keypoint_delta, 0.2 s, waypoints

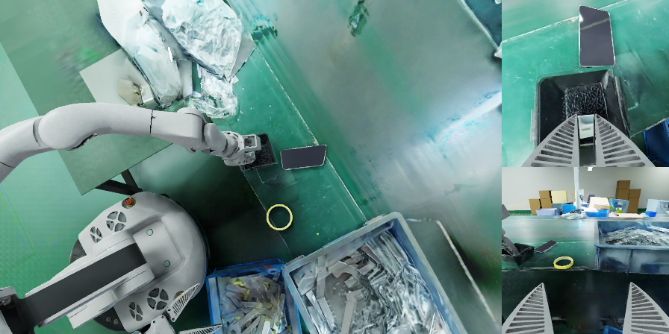R -121 1077 -248, 80 38 47, 51 1 -86, 119. L 7 1199 226, 38 93 4, 10 1 -99, 21. Camera 1247, 1 99 15, 100 -1 0

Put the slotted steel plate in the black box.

L501508499498499521502499479
